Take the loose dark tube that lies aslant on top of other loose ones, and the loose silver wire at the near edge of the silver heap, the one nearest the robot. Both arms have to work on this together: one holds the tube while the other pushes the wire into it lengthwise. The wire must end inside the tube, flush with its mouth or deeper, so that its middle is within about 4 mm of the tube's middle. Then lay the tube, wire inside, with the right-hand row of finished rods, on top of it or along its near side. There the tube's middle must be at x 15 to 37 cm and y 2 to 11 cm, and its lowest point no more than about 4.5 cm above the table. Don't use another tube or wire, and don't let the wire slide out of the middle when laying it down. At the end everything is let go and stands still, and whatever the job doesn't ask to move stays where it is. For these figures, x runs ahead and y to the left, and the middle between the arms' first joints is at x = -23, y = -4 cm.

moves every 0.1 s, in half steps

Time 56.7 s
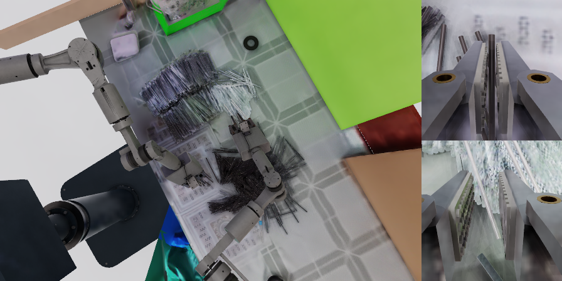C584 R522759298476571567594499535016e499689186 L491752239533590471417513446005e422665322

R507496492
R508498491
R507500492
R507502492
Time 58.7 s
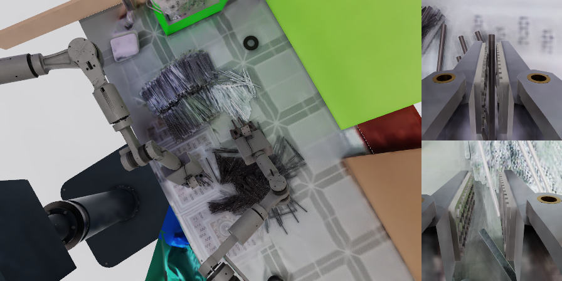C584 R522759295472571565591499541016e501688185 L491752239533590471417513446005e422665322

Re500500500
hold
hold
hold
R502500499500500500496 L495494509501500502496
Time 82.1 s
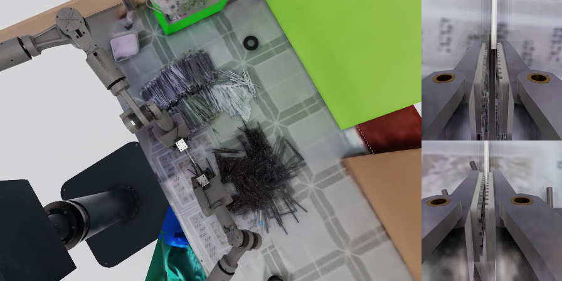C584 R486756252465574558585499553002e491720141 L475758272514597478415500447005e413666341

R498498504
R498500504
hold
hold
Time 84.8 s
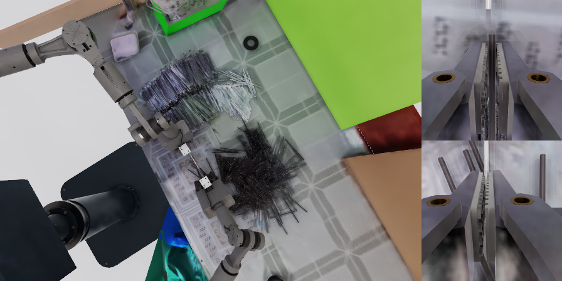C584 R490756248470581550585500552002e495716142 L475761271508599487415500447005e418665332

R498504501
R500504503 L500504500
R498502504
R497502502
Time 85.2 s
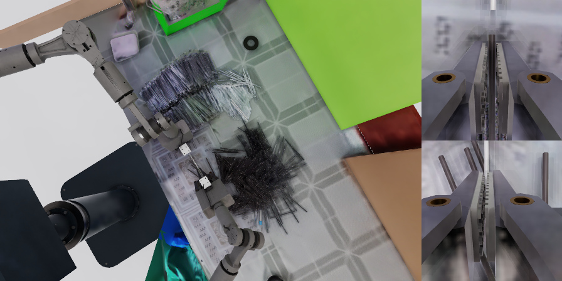C584 R489757248470581550585500552002e495716142 L475761271508599487415500447005e418665332

R497502502 L500502500
L500502500
hold
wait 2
R501502502
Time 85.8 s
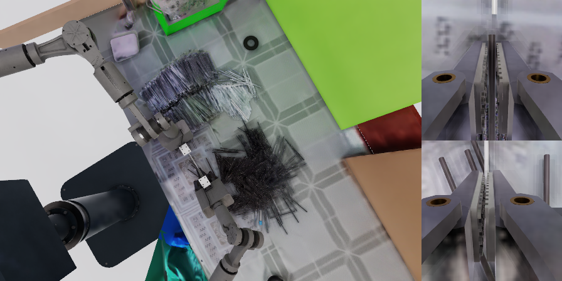C584 R489757248470581550585500552002e495717142 L475761271508599487415500447005e418665332

R500504503
R497504502
R498502504
R500504503
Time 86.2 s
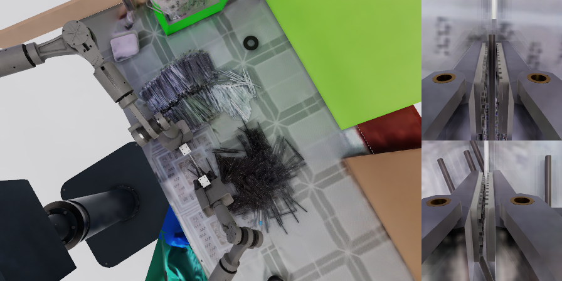C584 R489758248470581550585500552002e495717143 L475761271508599487415500447005e418665332

R500504503
R498504504
R498504504
R498502504
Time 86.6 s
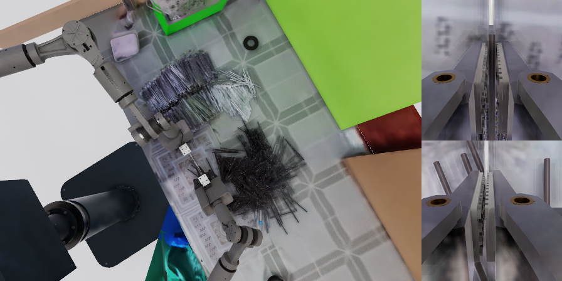C584 R489758250470581550585499552002e494717143 L475761271508599487415500447005e418665332

R498504501
hold
hold
hold
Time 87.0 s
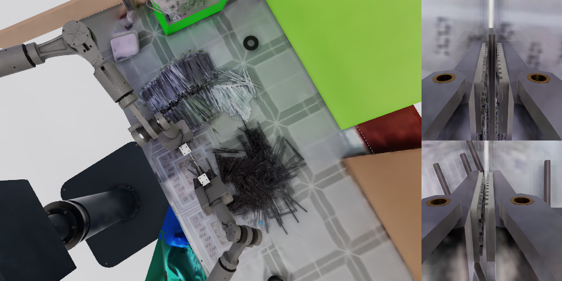C584 R488758250470581550585499552002e494717143 L475761271508599487415500447005e418665332

hold
R498500501
R497500502
R495500504
R495502504
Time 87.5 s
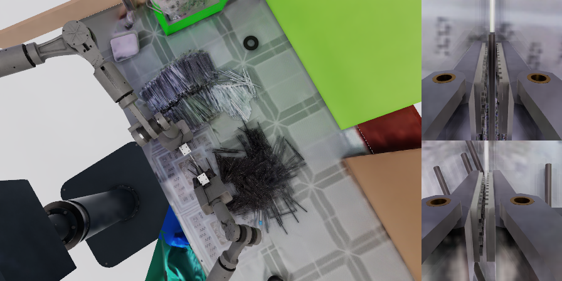C584 R488758250470581550585499552002e494717144 L475761271508599487415500447005e418665332

hold
hold
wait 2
R498500501
R498500504
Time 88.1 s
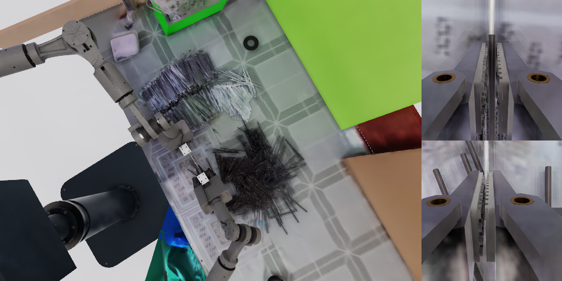C584 R488758251470581550585499552002e494717144 L475761271508599487415500447005e418665332

hold
R497498502
R497500502
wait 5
R498498501
R498496501
R500496503
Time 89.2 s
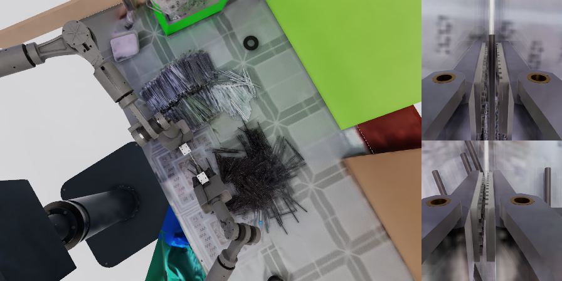C584 R488759251470581550585499552002e494717145 L475761272508599488415500447005e418665332

R500496503
R498498501
hold
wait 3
R498496501
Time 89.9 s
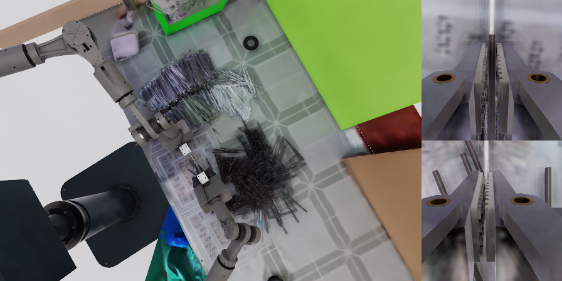C584 R488758251470582550585499552002e494717145 L475761272508599488415500447005e418665332

R498496501
R498496501
hold
hold
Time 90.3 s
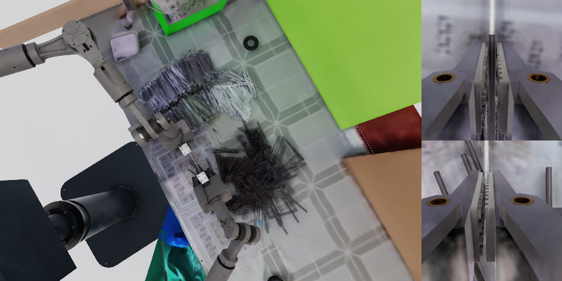C584 R487758251470582549586500552002e494717145 L475761272508599488415500447005e418665332

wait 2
R500498500
hold
R500496500
R500496500
hold
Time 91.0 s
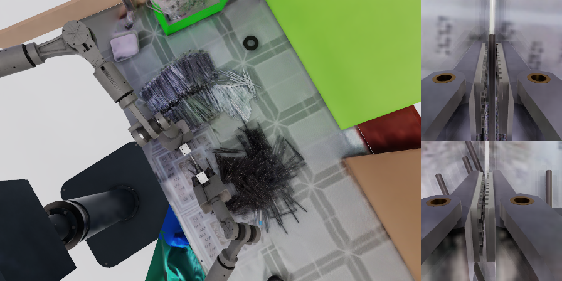C584 R487758251470582549585500552002e494717145 L475761272508599488415500447005e418665333

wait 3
R501500502501500502499 L500496500497500500496
R500500503504500502499 L500492500495500497496
R497498502505500503499 L500490503491500495496
R498496504507500505499 L498490501489500493496
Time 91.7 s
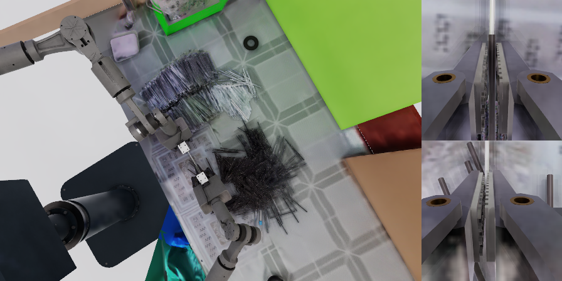C584 R487757252469580551585500552002e493717144 L475760272510598483415500447005e416666336

R499496506508500504499 L501490502489500493496
R498496504508500504499 L501490502489500493496
R498494504507500505499 L500490500489500493496
R498494504507500505499 L498490501489500493496
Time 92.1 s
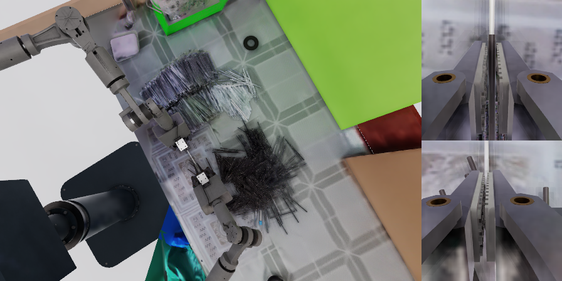C584 R486755253466576555585499553002e492718143 L475758271516596475415500447005e412667342

R498496504 L500494503492498496496
R498500504
R498500504
R498500504 L500498500
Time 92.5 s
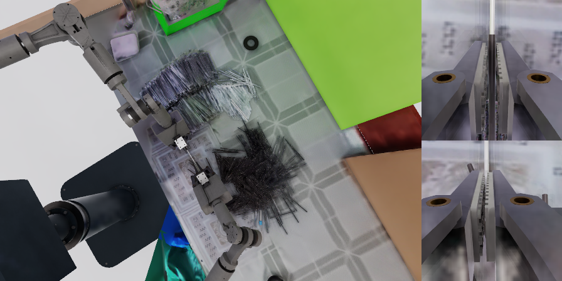C584 R486755254466575556585499553002e492719143 L475757272517595473416500446005e410668345

R498498504 L500498500499500498496
R498498504
R498500504 L500498500499500498496
R498500504
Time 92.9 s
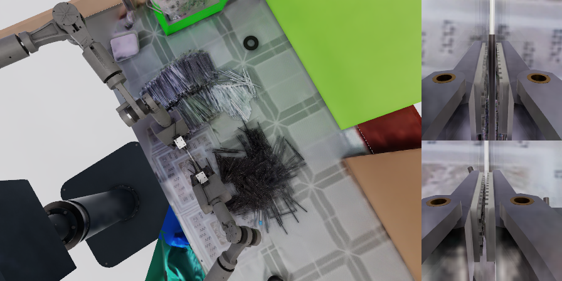C584 R485755254466575556585499552002e491719144 L475757272517595473415500447005e409668346

hold
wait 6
R495492509 L497492505497500500496
R490486516 L495486509
R488482520 L493484511
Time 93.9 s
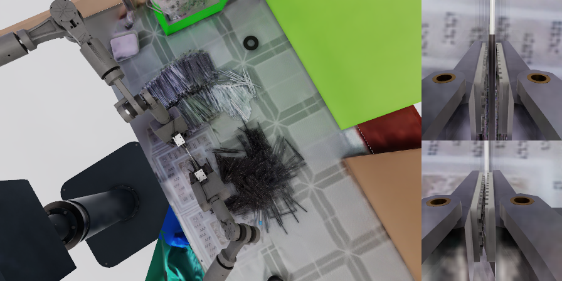C584 R484754256466575556585500552002e491718146 L474756274517594472416500446005e408668348

R488482520 L492482512
R490486516 L495484509499500498496
R488486517 L495486507
R487484518499500498499 L493484508
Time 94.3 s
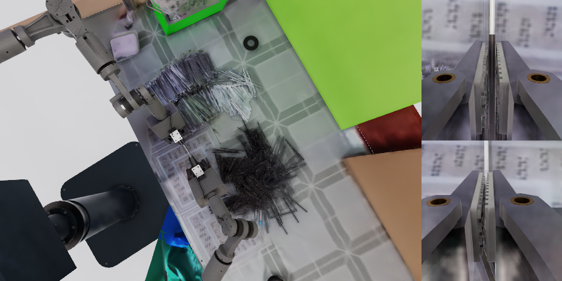C584 R482751260466575556585500552002e491717150 L472753276518594472416500446005e406666351

R486482521 L493482508497500500496
R486480521 L493480508
R492488512 L495490507
R491490515 L496490508499500498496
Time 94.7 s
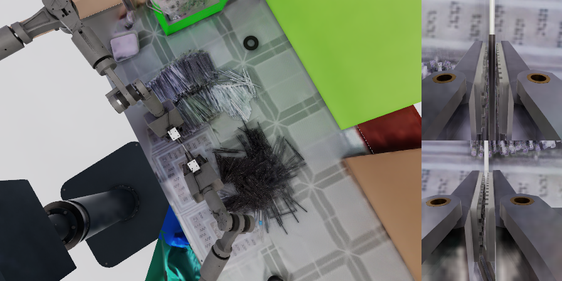C584 R479747263466575556585499553002e491716154 L471750277518594470415499447005e404665353

R488488517 L495486509
R486484521 L493484511
R488486517 L493488511
R490488513 L495490507e489506509
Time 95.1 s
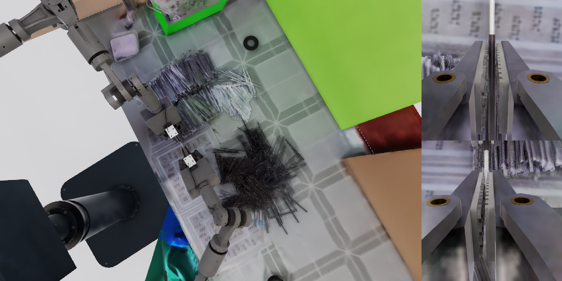C584 R476744267466575556585499553002e491715158 L470746279519593469415500447005e403664355

R493492511 L497492505e491506507
R495494509 L497494502499500498496
R495494509 L497494505
R496494508 L497494505
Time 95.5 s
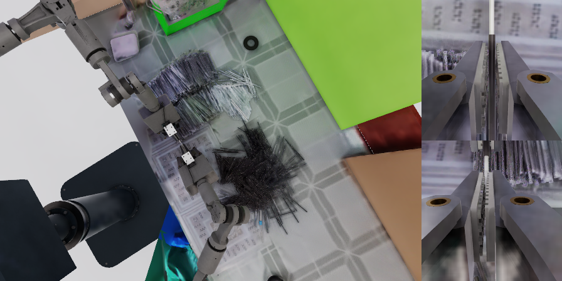C584 R475743269466575556585499553002e491714160 L469745279519593469415500447005e402664356

R495496507497500500499 L498496504
R495496507 L498496504
R496494508 L498496504
R498498504
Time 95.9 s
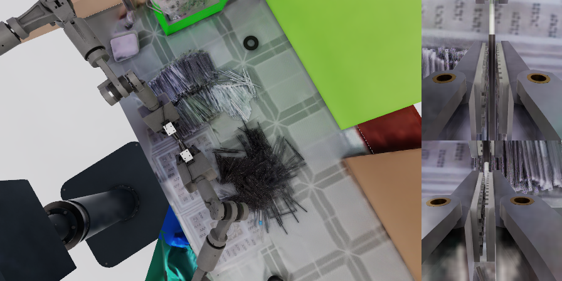C584 R474742271466576556585499553002e491714162 L469744280520593469415500447005e401664357

R500498503 L498500501
R498498504 L498498501
R498498504 L498498501
R498498504 L498498501497500500496
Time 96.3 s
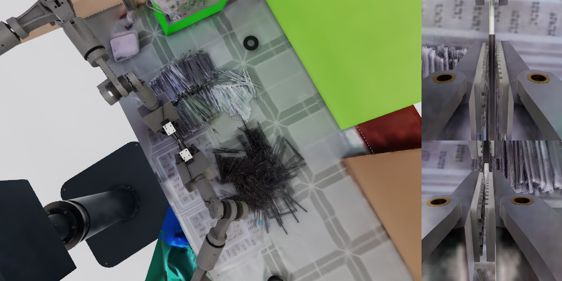C584 R474742271466576555585499553002e491713163 L469744280519593469415500447005e401664357

R498498504 L498498501
R498500504 L498498504
R497500502
R497498502
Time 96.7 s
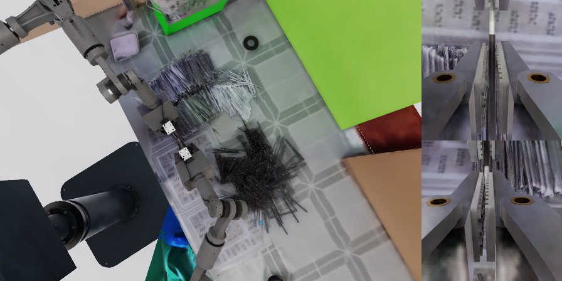C584 R473741272466576555585500553002e490713164 L468744280520593468415500447005e400664358

R498498504 L498498501
R498498504 L498496501
R498500504
R498500504 L500498503
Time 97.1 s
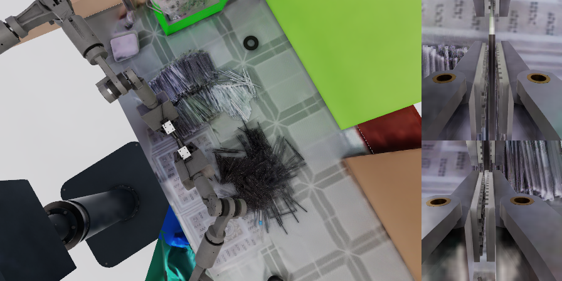C584 R472741273466576555585500553002e490713164 L468743281520593468415500447005e400664358

R498498504 L498498501
hold
hold
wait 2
R502500499500502500523
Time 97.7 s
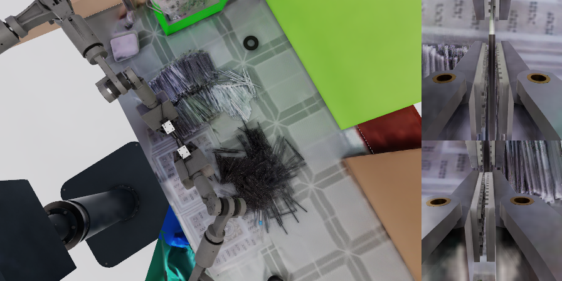C584 R472741273466576555585500553003e490713165 L468743281520593468415499447005e400664358

R500500500500500500523
R500502500500500500520
R500500500500500500506
hold
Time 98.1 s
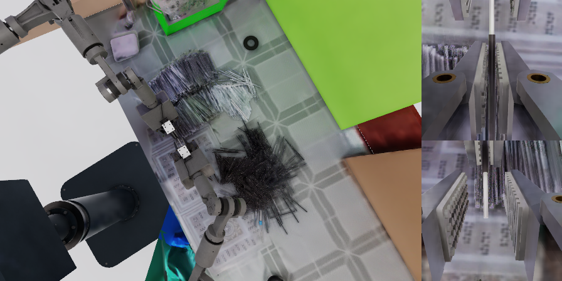C584 R472741273466576555585500553023e490713164 L468743281520593468415499447005e400663358

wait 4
R504498492509500505500
R507496487519500511500
R512504480522500515500
R511504481524500517500
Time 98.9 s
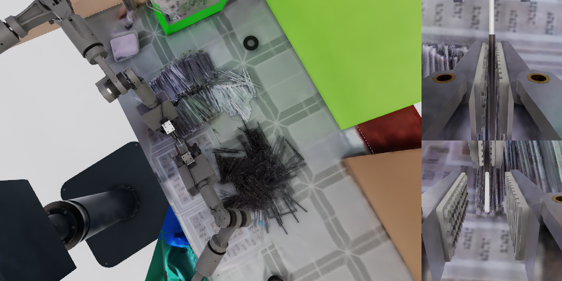C584 R473740271460564565584499554023e487718156 L468743281520593468415499447005e400663358

R507506487514502512500
R506504488513502510500
R506502488519500511500
R506506488517500512500
